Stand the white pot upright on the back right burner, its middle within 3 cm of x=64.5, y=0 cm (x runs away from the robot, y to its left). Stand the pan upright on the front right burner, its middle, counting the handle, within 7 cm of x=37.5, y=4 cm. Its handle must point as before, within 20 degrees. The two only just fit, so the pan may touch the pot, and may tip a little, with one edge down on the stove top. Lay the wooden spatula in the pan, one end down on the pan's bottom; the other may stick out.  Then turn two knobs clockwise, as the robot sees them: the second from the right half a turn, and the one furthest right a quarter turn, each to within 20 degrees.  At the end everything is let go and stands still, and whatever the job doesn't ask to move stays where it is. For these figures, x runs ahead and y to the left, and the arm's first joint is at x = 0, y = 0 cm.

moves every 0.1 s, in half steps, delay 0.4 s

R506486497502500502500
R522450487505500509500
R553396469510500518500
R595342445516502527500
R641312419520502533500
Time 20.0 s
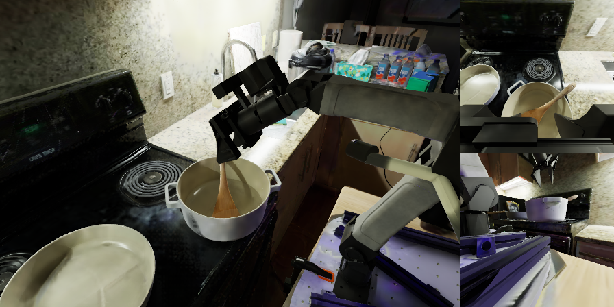C534 R501595388432563538549500587074

R687318393519502535500
R724358372518502533500
R744416359514502526500
R746474357509502519500
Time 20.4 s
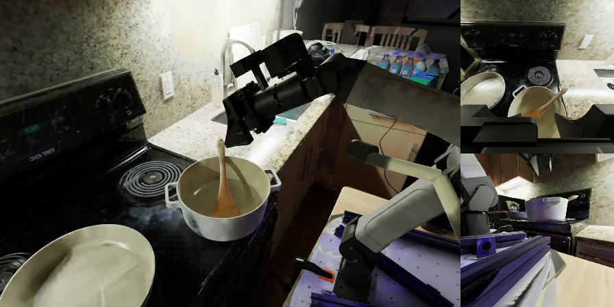C534 R508577384425550542549500587074

R731520365506502515500
R695556388501502508500
R651578414498502502500
R594576447493502493500
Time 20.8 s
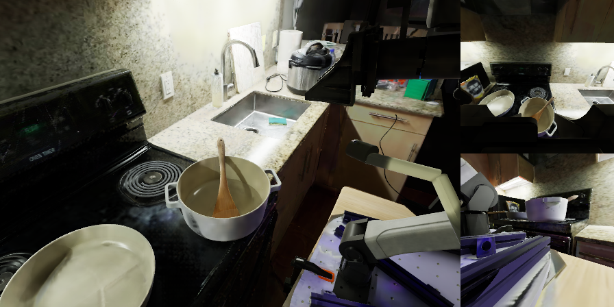C534 R545544363414514550550499587074

R542562478490502486500
R506546499488502484500
R495534505490502486500
R493528505491500489500
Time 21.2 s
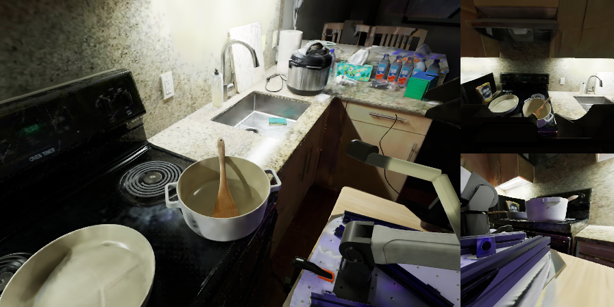C534 R578544343414494550550499586074

R495524505491500491500
R495522505491500491500
R495518503493502493500
R497512504495500495500
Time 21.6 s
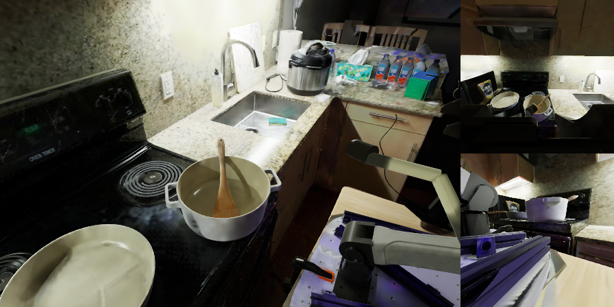C534 R582548341414496550550499586074

R495506503
hold
hold
hold
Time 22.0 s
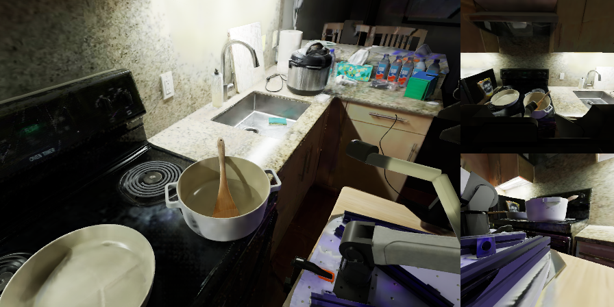C534 R582550341414500551551500586074

hold
R489492507
R463480521499500496500
R421464545495500491500
R370448575494500487500
R322442604490500482500
R286452626490500482500
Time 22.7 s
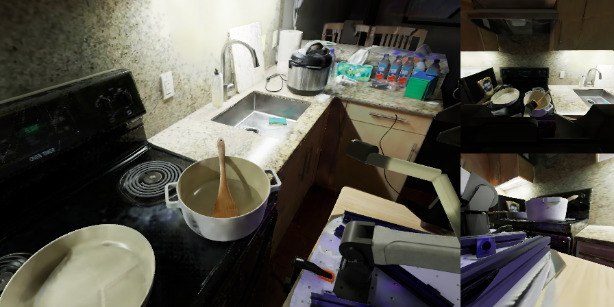C534 R581551341414502551551501586074

R267470637492500485500
R260494642495500489500
R264522641497500494500
R275548634499500496500
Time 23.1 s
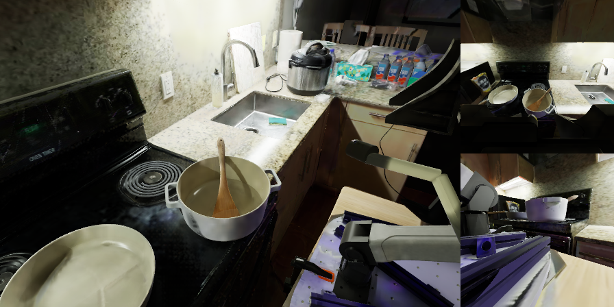C534 R562548353415518550551501586074

R295568623499500496500
R321578608500500498500
R357572587502500502500
R392554568505500507500
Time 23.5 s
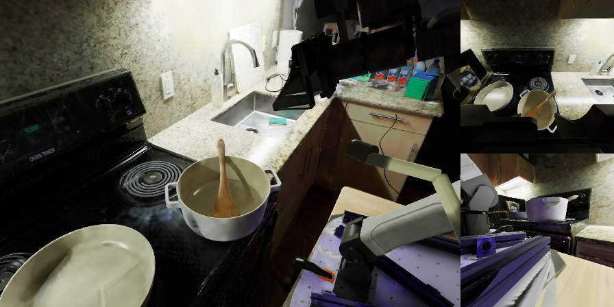C534 R523556375421540546551500586074

R427526546507500511500
R458496528508500513500
R477478517508500513500
R486476510507500511500
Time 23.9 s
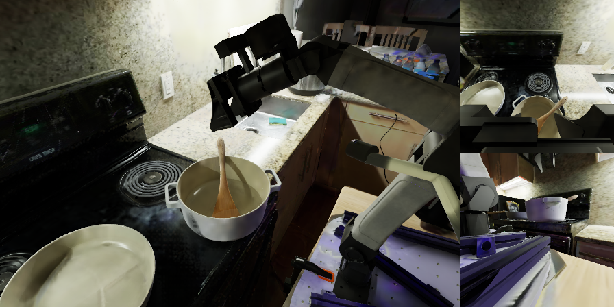C534 R496576391427553543551500586074

R491482509505500509500
R493484507505500507500
R493486507505500507500
R495488505503500506500
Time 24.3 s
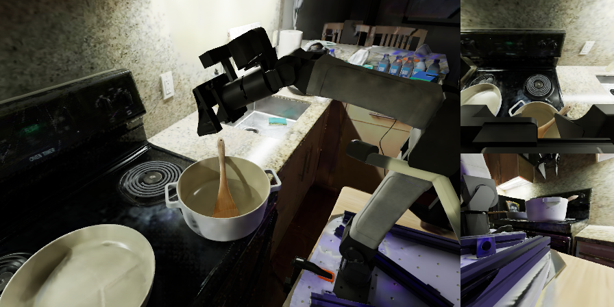C534 R490580395426551543551500586074

R497492504
R500496502
hold
R504502501
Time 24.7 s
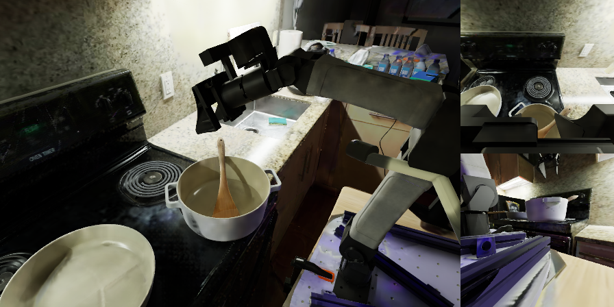C534 R489579395425549544551500586074

R504502501
R504502501
hold
hold
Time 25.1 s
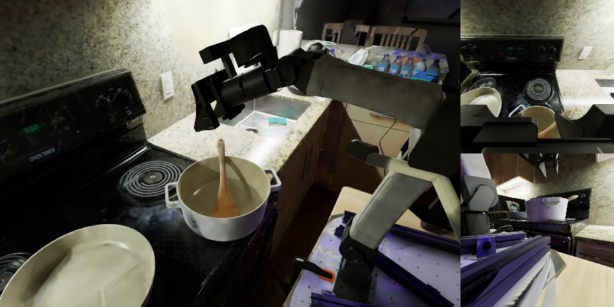C534 R488578396424547545551500586074

R502498498
R502496498
R502496498
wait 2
R519500523500508500476
R535500549500516498476
R549500569500524498488
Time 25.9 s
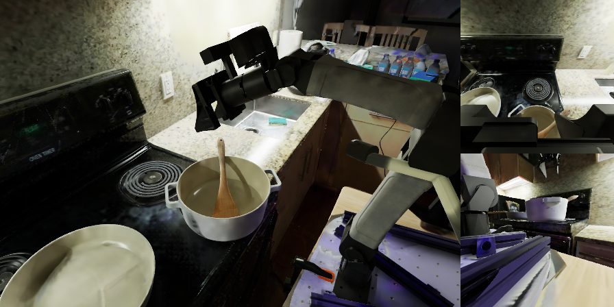C534 R488578396424548545551500586074

R537502552500518498509
R538502548500516498500
R543502551500518498500
R554502562500522498500
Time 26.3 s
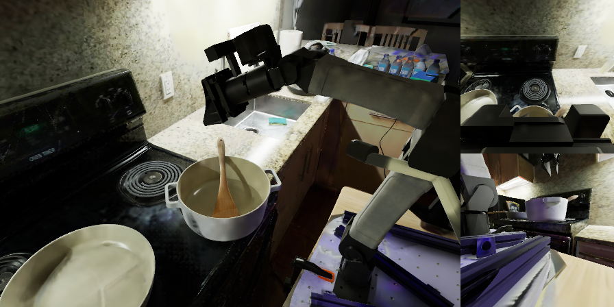C534 R492577401427547549556501583047

R544502549500518498500
R545504543500518498500
R548504545500518498500
R561502555500522498500
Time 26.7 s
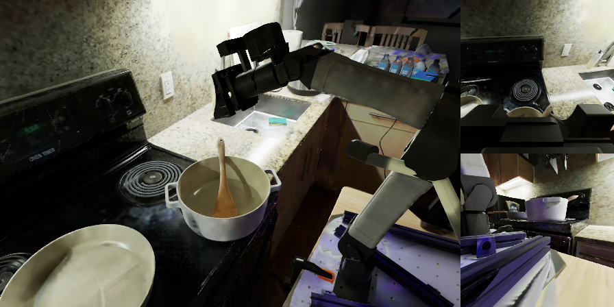C534 R499577410433547557565501576050

R550504545500518498500
R549502539500518498500
R553502538500518498500
R564504545498522498500
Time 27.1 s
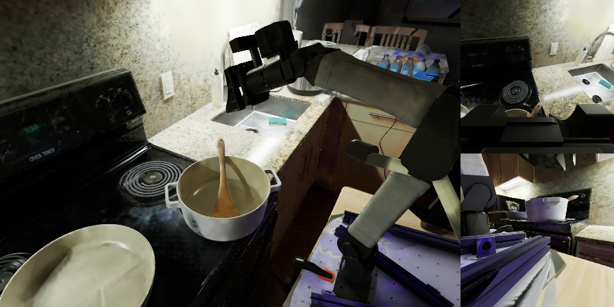C534 R507577419440547565574501568050

R555504538498518498500
R554502534498518498500
R558504532498518498500
R569504538498522498500
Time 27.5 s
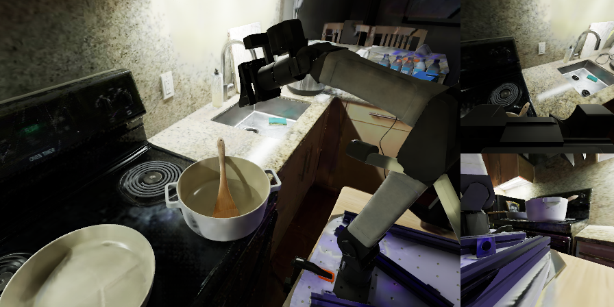C534 R516577427448547571581501559050

R558504530498518498500
R557504526498518498500
R561504525498518498500
R574504531498522498500
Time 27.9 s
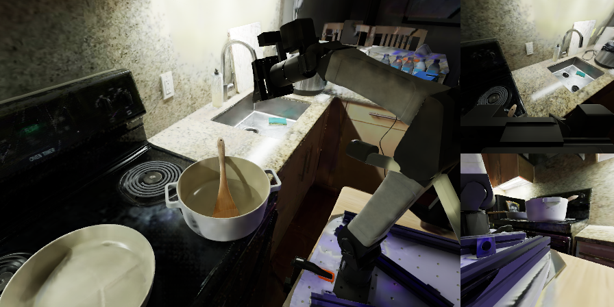C534 R527577433457547577587501549050

R561504523498518498500
R560504519498518498500
R564504517498518498500
R576504521498522500500
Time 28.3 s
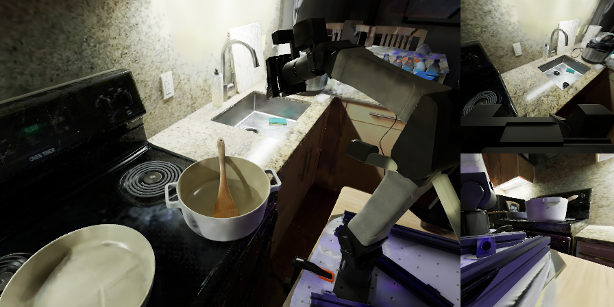C534 R538577438466547581592501538050

R564502517498518500500
R557504512498516500500
R549504509498514498500
R549504509498514500500
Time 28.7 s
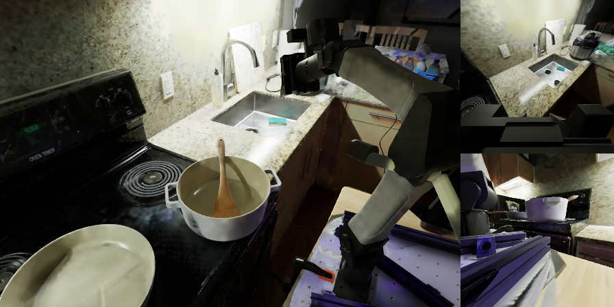C534 R549577442476547585596501527050

R549504509498514500500
R533504507498510500500
R521508511496506499500
R514510514494504499500
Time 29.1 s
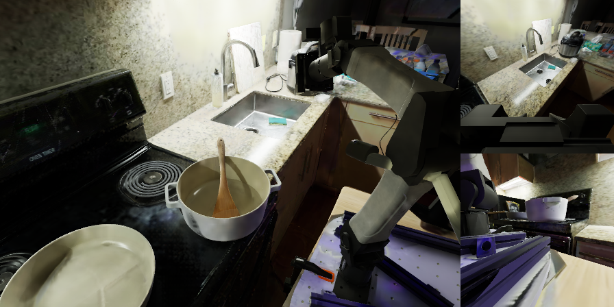C534 R559577445485547587599501517050

R514512518492504499500
R513514520492504499500
R509512519492504499500
R510512518492504499500
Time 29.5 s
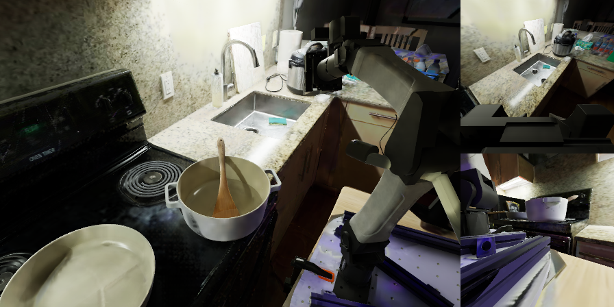C534 R565577446490547588599501511050

R511508520492504499500
R510508518494502499500
R506508513494502499500
R501508508
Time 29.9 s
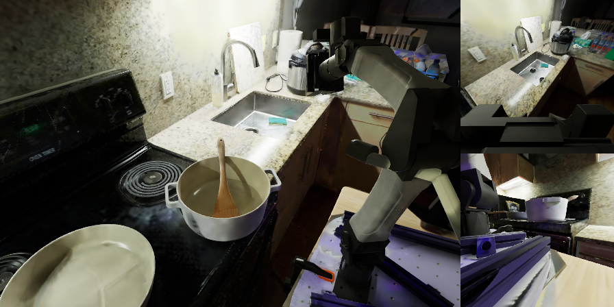C534 R568579448492549587600501508050

R497506508
R497506508
R497504508
R497506506
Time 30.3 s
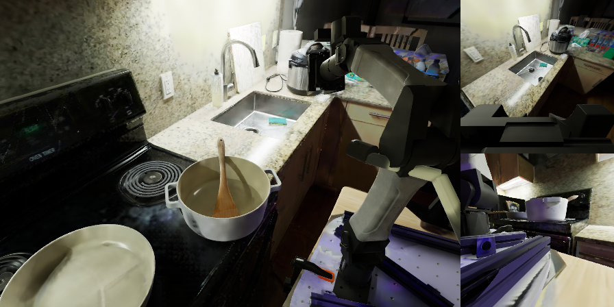C534 R569579449494550586600501507050

R500504502
hold
hold
R498516526492500499500
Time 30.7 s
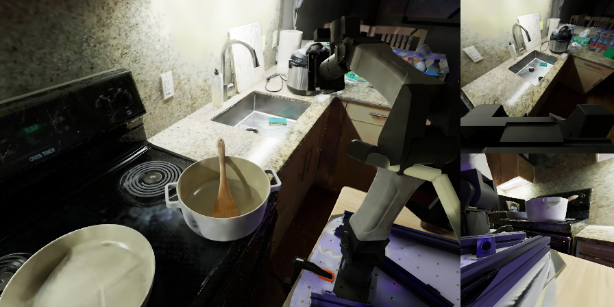C534 R569579450494551586600501507050

R499534550484500498500
R498546560478500497500
R498564558474500498500
R497568550472500498500
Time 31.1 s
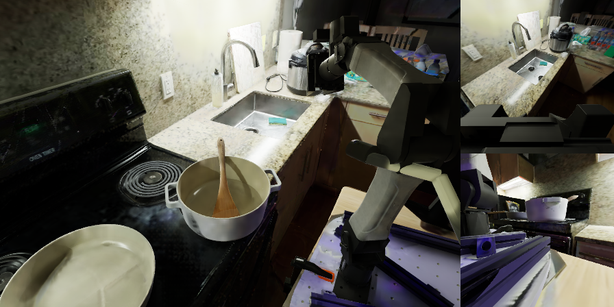C534 R569580450494552585600501507050

R499566550474500498500
R499548534480500497500
R496552530480500497500
R492558531478498497500
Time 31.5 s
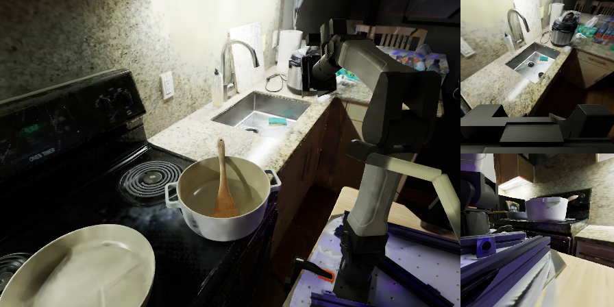C534 R568587461494561579600501507050

R492546529484498498500
R473546518484494498500
R451542503484488498500
R424522497490480499500
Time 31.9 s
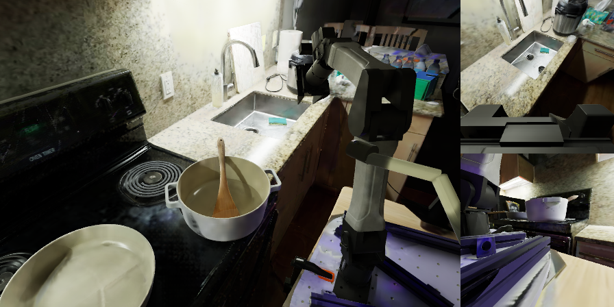C534 R568595468495569572600501507050

R408512491494474499500
R413508484496474497500
R420506479496466497500
R425508475495458495500
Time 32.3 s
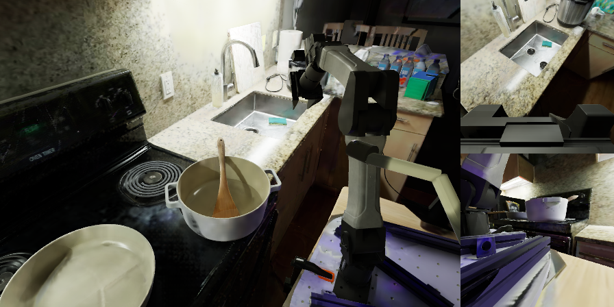C534 R564602472493575566600500510050

R427504472495452495500
R426502469495446495500
R422500465496444497500
R423500461496442497500
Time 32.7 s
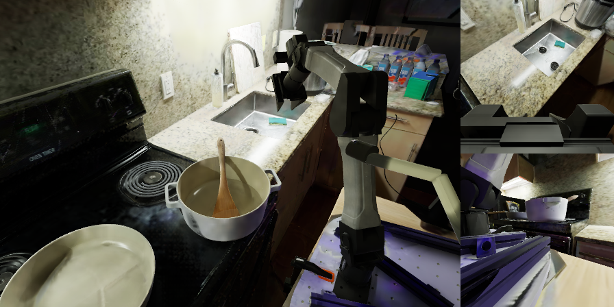C534 R550603470485576563597499524050

R423500457496442499500
R421496457498442500500
R422494455500442500500
R424496453500442500500
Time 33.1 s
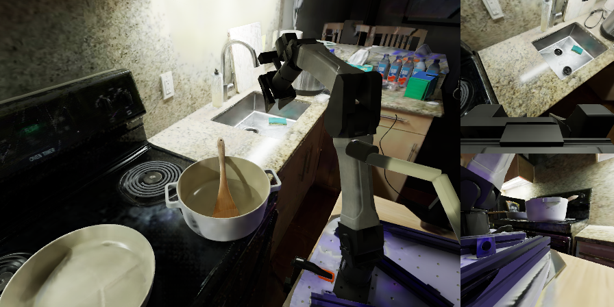C534 R539601465472577557588498547050

R424496449500442502500
R426498449500442502500
R429498446500442502500
R429500444501442504500
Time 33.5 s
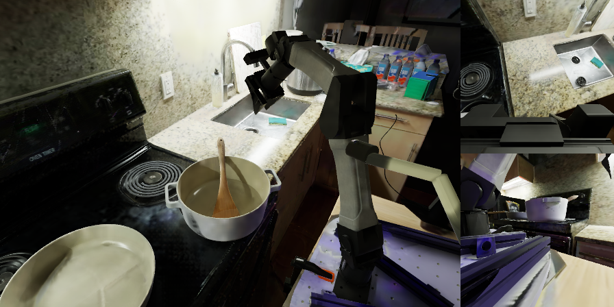C534 R527599459457577547572497569050

R430502440501440504500
R430502438499442504500
R430504436499442506500
R430506436499442506500
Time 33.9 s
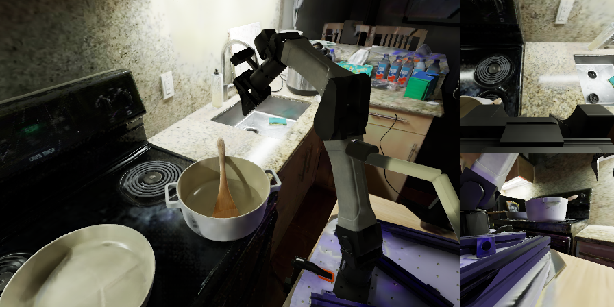C534 R516597452445576535551497586050

R435516430497442506500
R435520430497442508500
R438528427495442507500
R438532427493442507500
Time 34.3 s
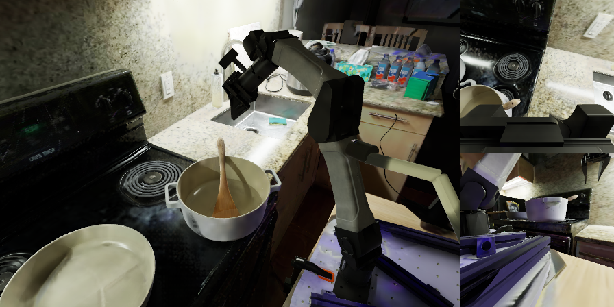C534 R506596443436575519525496597050

R442540427491444507500
R449540434489450507500
R460536442489460505500
R468530453491468505500
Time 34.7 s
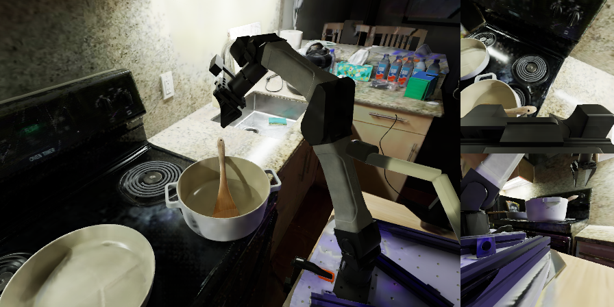C534 R496598433432573500498498600050

R475524460493474505500
R480520467493478505500
R484522473492482503500
R485526476492484503500
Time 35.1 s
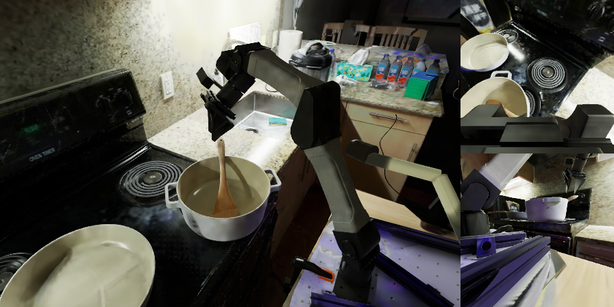C534 R489604424433572481475503597050

R485524480492486503500
R485518480494488503500
R485518478494488501500
R485520480494488501500
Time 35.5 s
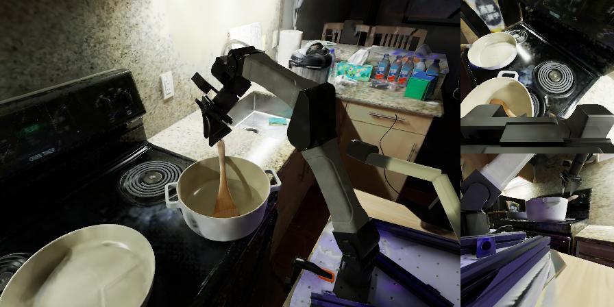C534 R487606420435571473466504594050

R488516484496490501500
R491510491495494503500
R493504495497496504500
R493504495
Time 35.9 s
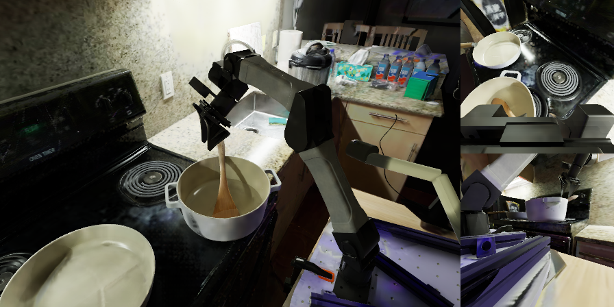C534 R485608418436570468461506592050

R494504497
R494504497
R494504497
R496506497
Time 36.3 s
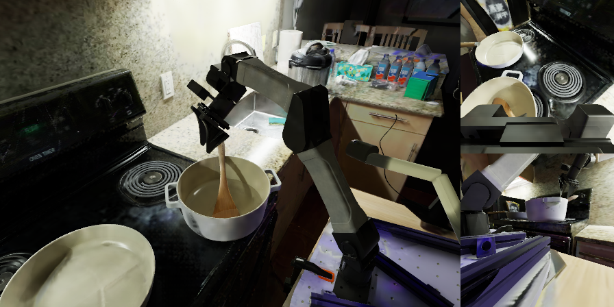C534 R485609416437570466459507591050

R496506499
R498506500
R498506500
R500504500
hold
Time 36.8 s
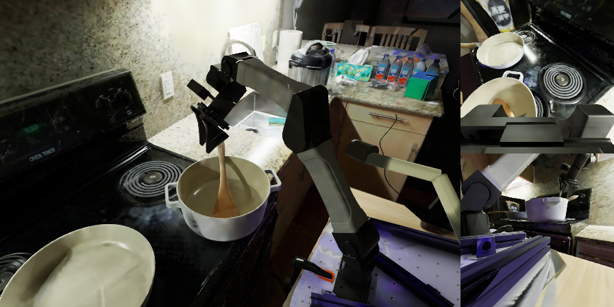C534 R484609416436569465458507591050

hold
hold
hold
hold
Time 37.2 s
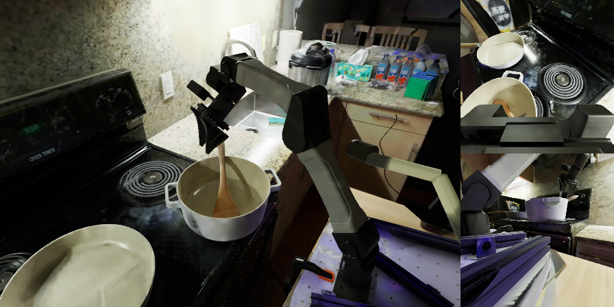C534 R484610416436569464458508590050

hold
R497524495496494497500
R493546491493490495500
R491556489489490494500
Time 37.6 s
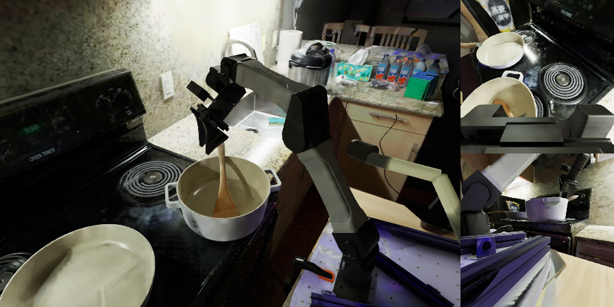C534 R484610416436569464458508590050

R492560485489490494500
R492550485491492495500
R491536489494494497500
R487526492496496501500
R491522495
